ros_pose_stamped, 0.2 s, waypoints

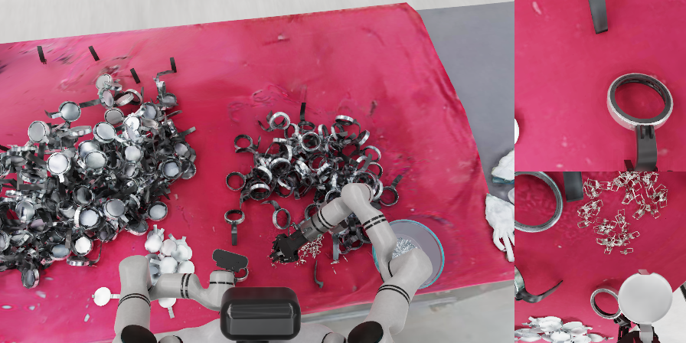R 264 -69 149, -33 63 -70, -88 -47 -1, 11. L 173 68 29, 7 -1 -100, -29 -96 -1, 17. Camera -5 2 1340, 42 -2 -91, -2 -100 1
right_pose: {position: {x: 0.2644, y: -0.0692, z: 0.1490}, orientation: {x: -0.790, y: 0.475, z: 0.331, w: 0.203}}
right_gripper: {position: 0.0113}
left_pose: {position: {x: 0.1735, y: 0.0680, z: 0.0289}, orientation: {x: 0.988, y: -0.147, z: 0.037, w: 0.002}}
left_gripper: {position: 0.0171}

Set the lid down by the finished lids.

right_gripper: {position: 0.0000}
left_pose: {position: {x: 0.1736, y: 0.0676, z: 0.0288}, orientation: {x: 0.988, y: -0.148, z: 0.037, w: 0.002}}
left_gripper: {position: 0.0000}
